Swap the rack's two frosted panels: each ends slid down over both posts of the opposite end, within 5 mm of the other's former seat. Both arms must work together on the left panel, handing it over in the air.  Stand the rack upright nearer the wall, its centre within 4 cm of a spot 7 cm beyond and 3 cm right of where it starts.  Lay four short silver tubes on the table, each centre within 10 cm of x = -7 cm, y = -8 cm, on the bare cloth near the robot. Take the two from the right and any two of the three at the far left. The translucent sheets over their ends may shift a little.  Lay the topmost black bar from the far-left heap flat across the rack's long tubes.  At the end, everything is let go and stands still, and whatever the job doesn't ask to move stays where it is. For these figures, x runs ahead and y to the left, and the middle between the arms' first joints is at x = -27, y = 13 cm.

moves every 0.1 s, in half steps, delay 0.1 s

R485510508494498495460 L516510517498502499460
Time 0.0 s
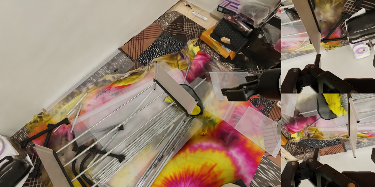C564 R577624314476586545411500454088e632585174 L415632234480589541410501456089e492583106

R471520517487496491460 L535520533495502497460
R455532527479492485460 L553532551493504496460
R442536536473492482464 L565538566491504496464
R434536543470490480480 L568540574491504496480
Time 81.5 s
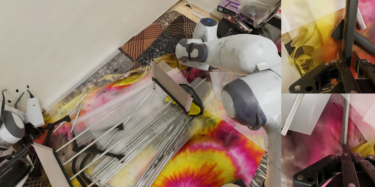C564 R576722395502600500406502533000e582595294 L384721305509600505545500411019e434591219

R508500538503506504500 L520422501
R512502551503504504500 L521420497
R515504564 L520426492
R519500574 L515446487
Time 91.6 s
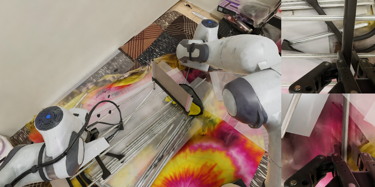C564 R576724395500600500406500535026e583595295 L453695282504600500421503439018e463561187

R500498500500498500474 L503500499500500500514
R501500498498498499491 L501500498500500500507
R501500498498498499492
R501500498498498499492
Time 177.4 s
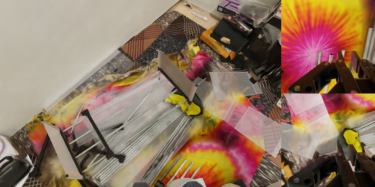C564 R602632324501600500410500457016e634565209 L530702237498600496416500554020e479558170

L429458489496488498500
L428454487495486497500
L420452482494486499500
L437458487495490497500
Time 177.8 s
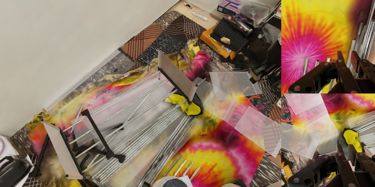C564 R602632324501600500410500457016e634565209 L518698236496600493411500546020e475557161

L436456486496488496500
L434456485496488496500
L423454484493486496500
L439460487496488496500
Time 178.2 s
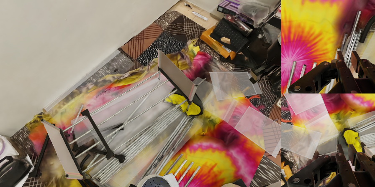C564 R602632324501600500410500457016e634565209 L507693234495599491408499539020e472558152

L437458487496488496500
L436456486496488496500
L425454485496486496500
L441460488496490494500
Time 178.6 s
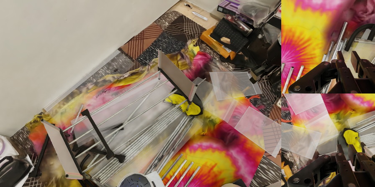C564 R602632324501600500410500457016e634565209 L496689233496599487405500531020e470559145

L434458489497490496500
L430456487497490496500
L419452488498488499500
L433458491499492497500
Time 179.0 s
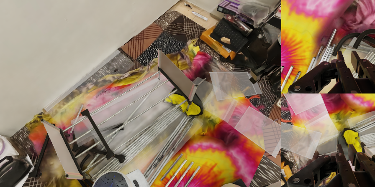C564 R602632324501600500410500457016e634565209 L486685231498599485403501522020e470560138

L431456490501492498500
L428456488501492498500
L417452487500490500500
L433458491501492498500
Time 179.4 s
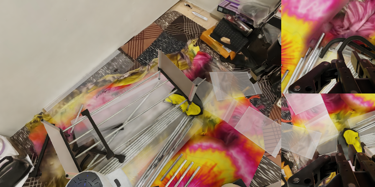C564 R602632324501600500410500457016e634565209 L475680230498599484401501515020e470562132

L433456491503492499500
L428454491503490499500
L419448488503488499500
L435454492504492497500
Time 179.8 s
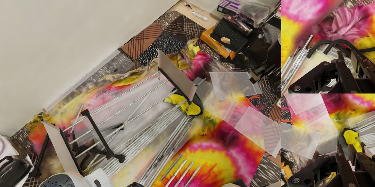C564 R602632324501600500410500457016e634565209 L464676228498599484400499506020e472564128

L434450494504492497500
L429446494504492497500
L420442494504490500500
L435448496504492497500
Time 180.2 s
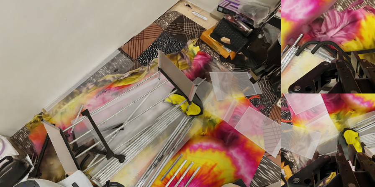C564 R602632324501600500410500457016e634565209 L453671227499599486400499499020e474566124

L433446495505492498500
L428444495505490498500
L419440493505488498500
L436446495505492498500
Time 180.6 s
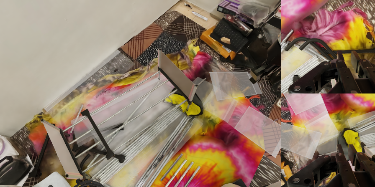C564 R602632324501600500410500457016e634565209 L443666226500599488400499490020e476567123

L431446495505492498500
L429444494504492500500
L419440493504490500500
L434448494503492499500
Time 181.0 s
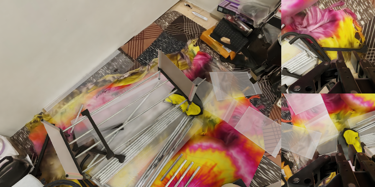C564 R602632324501600500410500457016e634565209 L432661225500600491402498483020e478567123

L429448494504492497500
L425446494504490497500
L414444493504488500500
L430452496503492499500
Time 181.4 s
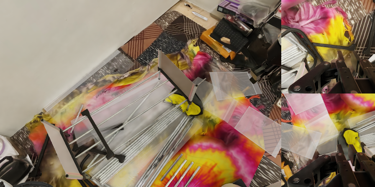C564 R602632324501600500410500457016e634565209 L422656223500600495403499474020e479567123

L428452497501492498500
L422452499501492498500
L410450497501490498500
L424458500499492497500
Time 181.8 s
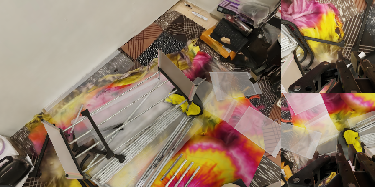C564 R602632324501600500410500457016e634565209 L412650222499600498406499467020e480567124

L424460500497492496500
L430462501496494498500
L430462501496494498500
L436464502498496499500
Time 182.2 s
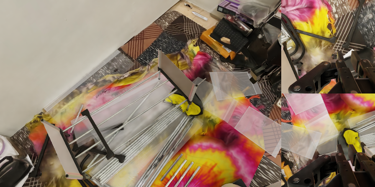C564 R602632324501600500410500457016e634565209 L403646221499600500408499460020e478565128

L444466501499498497500
L459474502
L465476503496502498500
L470478503496502498500
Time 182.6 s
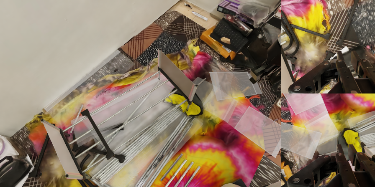C564 R602632324501600500410500457016e634565209 L397643221499600501410500457020e477564130

L470478503
L468480502496502498500
L468480502
L468480502496502498500
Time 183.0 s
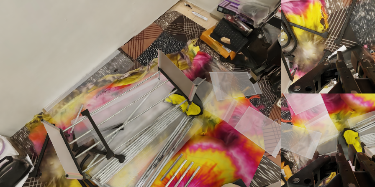C564 R602632324501600500410500457016e634565209 L395642220499600502411500455020e477563131

L472480502
L477482502
L483484503496504498500
L485486504496506498500
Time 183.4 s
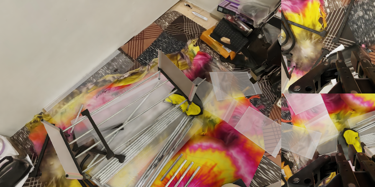C564 R602632324501600500410500457016e634565209 L393641220499600502411500454020e476563132

L487488504496506498500
L487488503497506496500
L487488503497506496500
L487488504496506498500
L488488505496506498500
L488488505496506498500
L488488505496506498500
L488488505496506498500
L488488505496506498500
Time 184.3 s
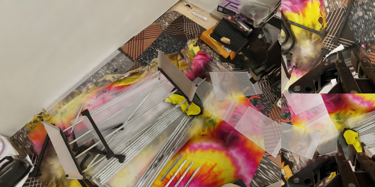C564 R602632324501600500410500457016e634565209 L392641220499600502411500454020e476563132

L488488505496504498500
L493492505
L497496505
L503498504
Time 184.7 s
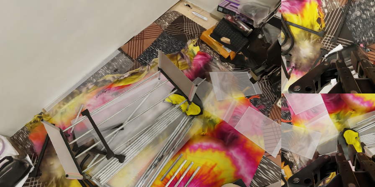C564 R602632324501600500410500457016e634565209 L390640220499600500411499455020e475562134

L505498503
L505498503
L505496503
L507496504
L507496504
L507498504
L505498503
L505498503
L505498503
L505498503
L507498504
L507498504
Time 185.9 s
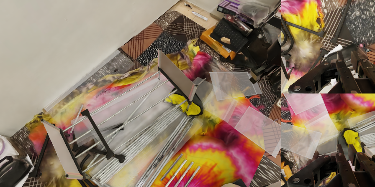C564 R602632324501600500410500457016e634565209 L390640220499600499410499456020e475562135

L507498504
L505498503
L505498503
L505498503
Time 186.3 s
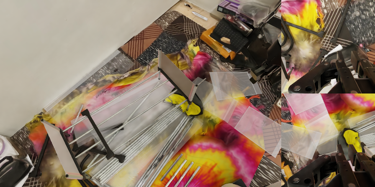C564 R602632324501600500410500457016e634565209 L390640220499600499410499456020e475562135

L505498503
L505498503
L505500503
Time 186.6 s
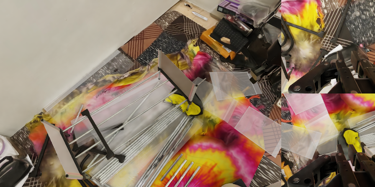C564 R602632324501600500410500457016e634565209 L390640220499600499410499456020e475562135

done
